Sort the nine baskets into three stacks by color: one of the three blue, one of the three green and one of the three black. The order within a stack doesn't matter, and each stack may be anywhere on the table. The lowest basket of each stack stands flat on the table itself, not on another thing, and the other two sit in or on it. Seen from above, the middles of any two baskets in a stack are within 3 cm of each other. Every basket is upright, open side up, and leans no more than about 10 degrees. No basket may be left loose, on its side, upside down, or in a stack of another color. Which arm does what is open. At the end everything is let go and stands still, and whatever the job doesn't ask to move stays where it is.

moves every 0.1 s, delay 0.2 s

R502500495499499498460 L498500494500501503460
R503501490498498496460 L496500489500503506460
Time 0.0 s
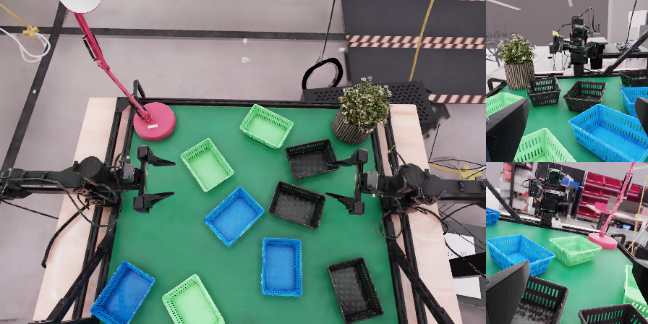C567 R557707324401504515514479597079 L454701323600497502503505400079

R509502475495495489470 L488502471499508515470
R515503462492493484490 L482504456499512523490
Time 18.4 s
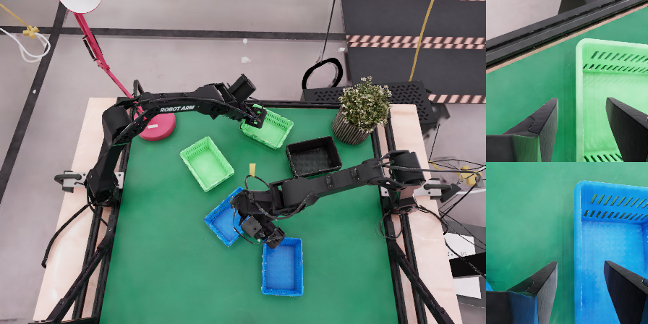C567 R500739295453586478432481571022 L504740394541585534585478452022

R500501500500500500495
R500500501500500500495
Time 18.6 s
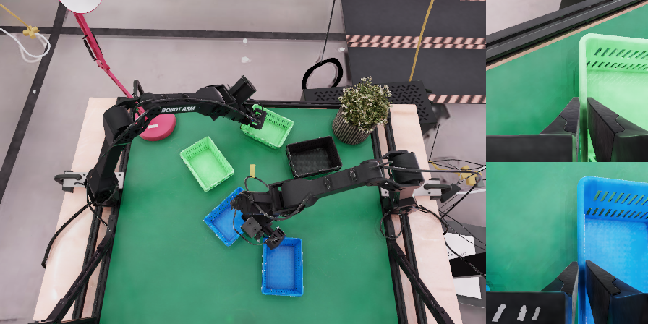C567 R500739295453585478432481571005 L504740394542584534585477452005

R501501501500500500495
hold
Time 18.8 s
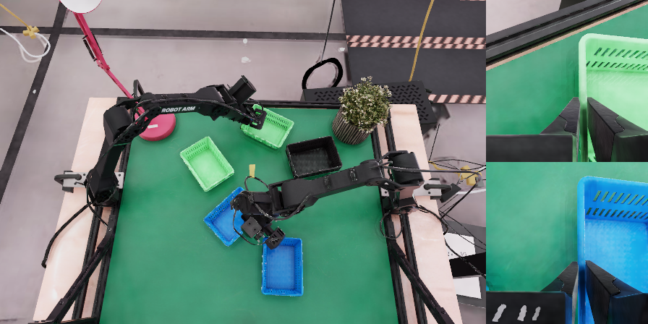C567 R500739295453585478432481571005 L504740394541584534585477452005

hold
hold
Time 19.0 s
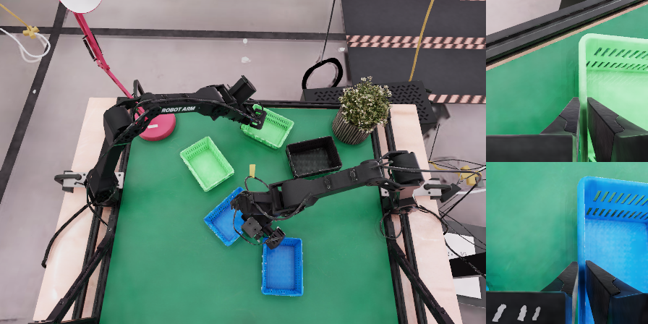C567 R500739295452585478432480571005 L504740394541584534585477452005

hold
hold
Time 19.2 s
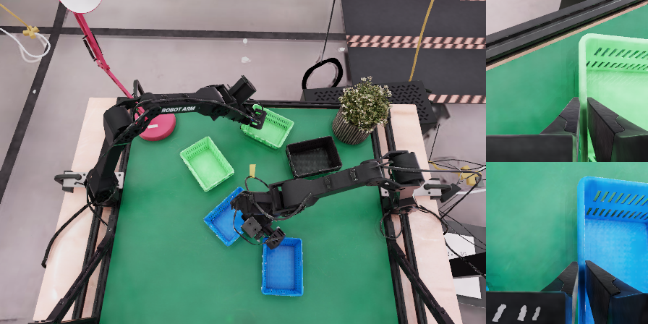C567 R500739295452585478432480571005 L504740394541584534585477452005

R500494500 L500493500
R500488500 L499486500
R503467497500497500495 L494465496500502500496
R507449494500496500495 L490445493500503499496
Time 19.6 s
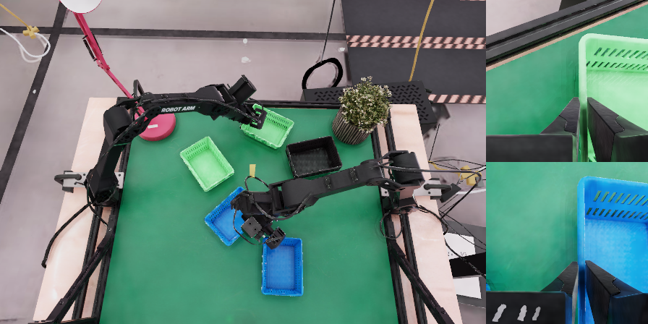C567 R501737295453586478432481571005 L504738394541585534585478452005

R520444485500489501495 L475445482500507500496
R532450477500482501495 L462453473501511500496
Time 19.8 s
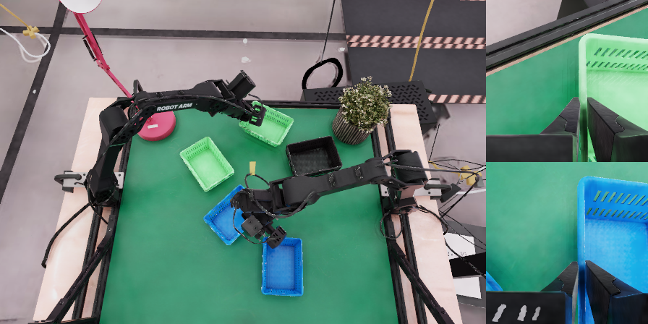C567 R502728294454586477431481569005 L502727393542585533584477451005

R545468469500475500495 L450473465501515500496
R551481464500471500495 L444487461500517500496
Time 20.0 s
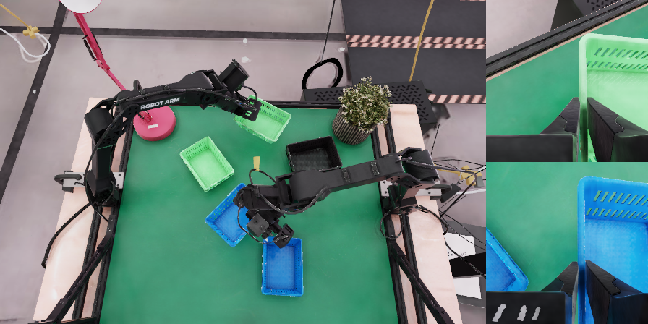C567 R508718289457586472423481561005 L495717388544584530580477445005

R556496461500470500495 L442498459500517500496
R556501462500470500495 L442503458500517500496
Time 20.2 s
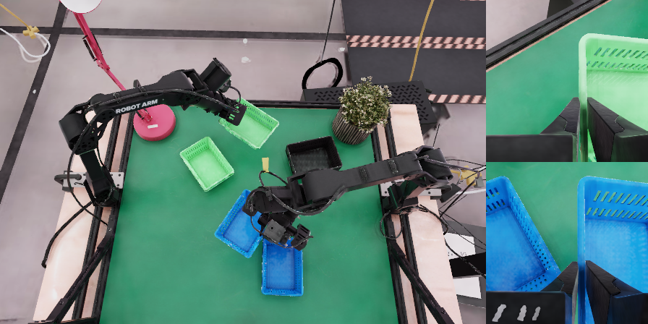C567 R517713282463586464413481545005 L484714380548584525573477436005

R549508467500474500495 L449509464501515500496
R542511472500477500495 L456512469501513500496
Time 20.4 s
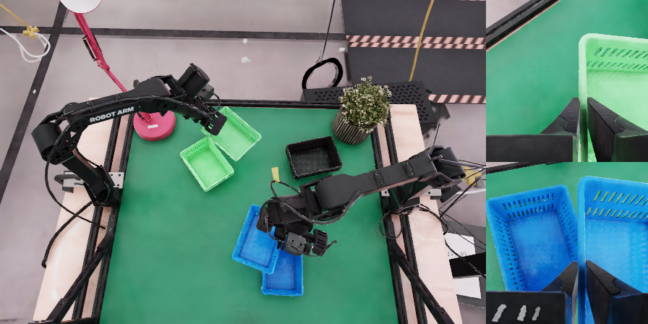C567 R528713274471586457405481526005 L472714372551584519566477428005

R524511483500487500495 L474511481500508500496
R510508492500494501495 L489509492500503500496
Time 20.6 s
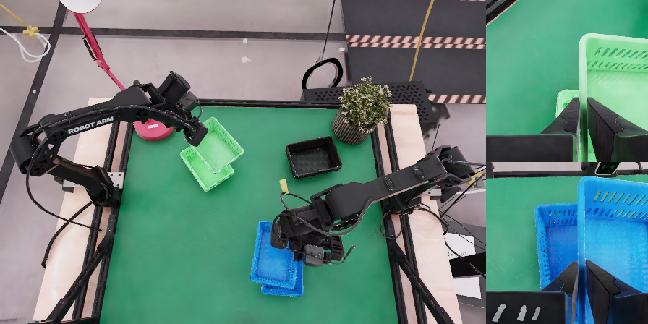C567 R538716268480586452402482507005 L462716365552584514557478421005

R501503498 L498505498
L500501499
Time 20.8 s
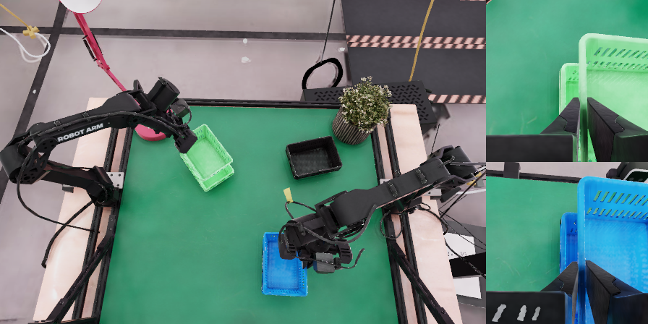C567 R539718267481586452402481505005 L461718364553584513556477421005

hold
hold
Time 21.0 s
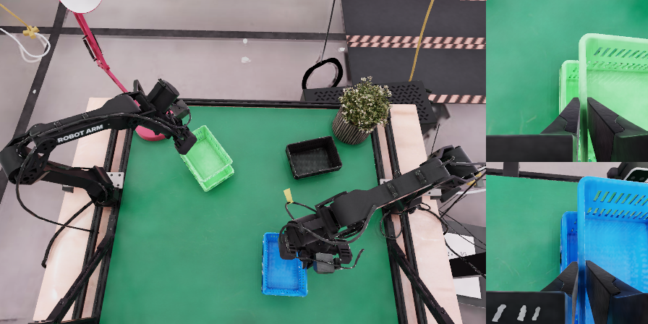C567 R539718267481586452402481505005 L461718364553584513556477421005

hold
R501506500 L501506500
R504512500 L501513500
R504521500 L501522500
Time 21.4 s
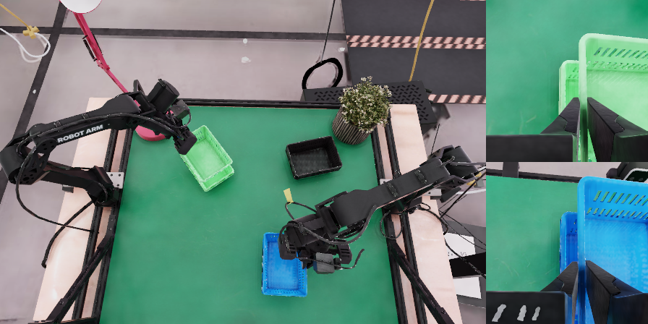C567 R540718267481585452402481505005 L461718364553584514556477421005

R503526500 L500528500
R502526500 L501526500
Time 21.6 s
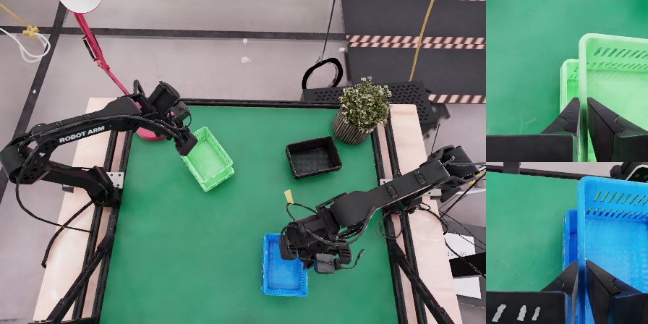C567 R541722266481585452402481504005 L461722364553584514556477420005

R501523500 L500523500
R500514500500500499531 L500513500500501500532
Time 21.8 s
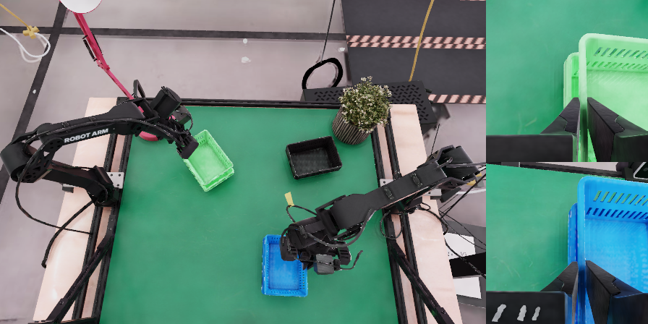C567 R541727267481585452402480504005 L461728364553584514556477421005

R500507500500500499531 L500507500499500500532
R500502500500500500524 L500502500499500500524
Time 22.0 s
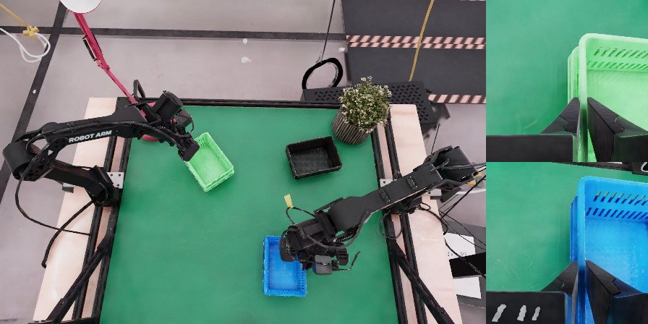C567 R541731266481585452402481504012 L461731364553584514556477421012

R501501500500500500505 L500502499500500501505
hold
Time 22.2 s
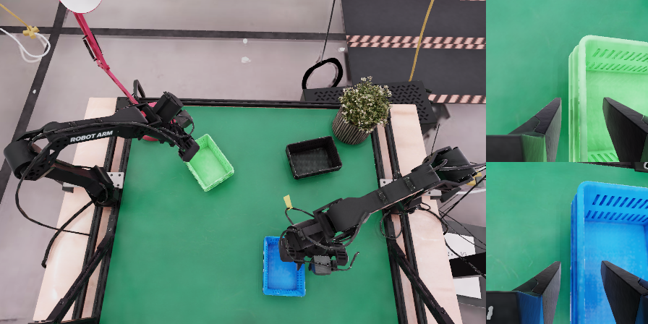C567 R541731267481585452402481504035 L461731364553584513556477421035

hold
hold
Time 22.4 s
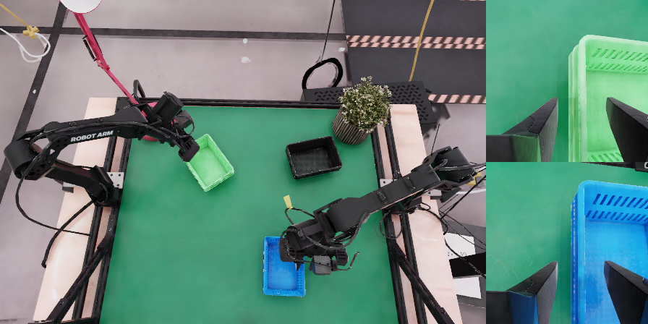C567 R541731267481585452402481504035 L461731364553584513556477420036

hold
hold
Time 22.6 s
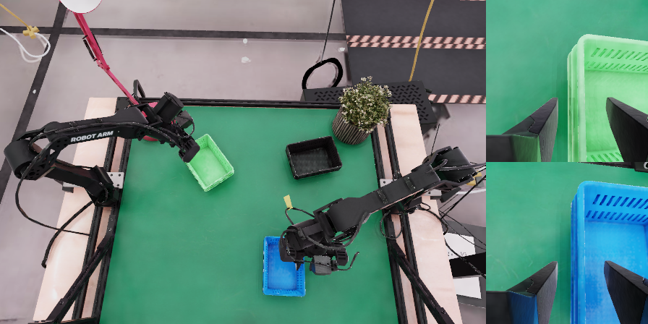C567 R541731267481585452402481504035 L461732364553584513556477420036

R500495501 L499494500
R500489500 L499489500
R506472503 L493471497
R512456508 L488456493
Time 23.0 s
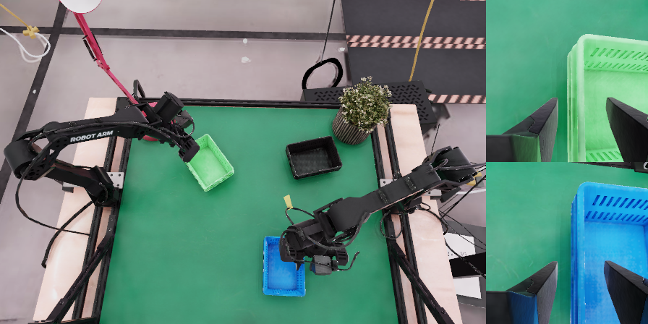C567 R541727267481585451402481505035 L461728364552584513556477420036

R524462516 L475462485
R535478522 L466476479
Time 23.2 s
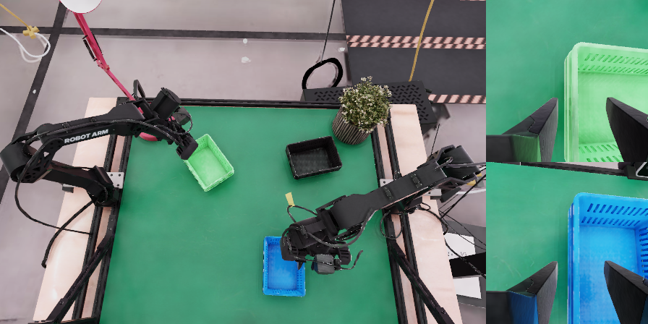C567 R545718269481585451402481505035 L457719362552584513556477421036

R527492517 L473490484
R515497509 L485496491
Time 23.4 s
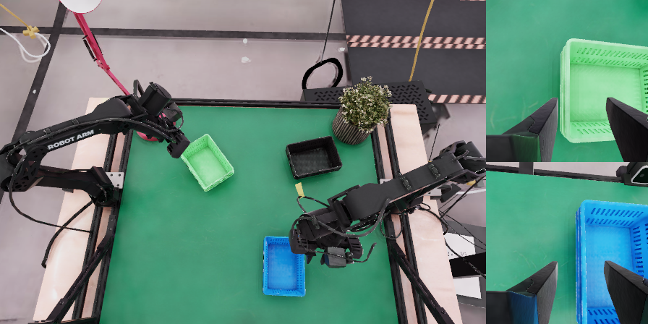C567 R550715272481585451402481505035 L452716359552584514557478421036

R506500503 L495500496
R502500501 L498500499
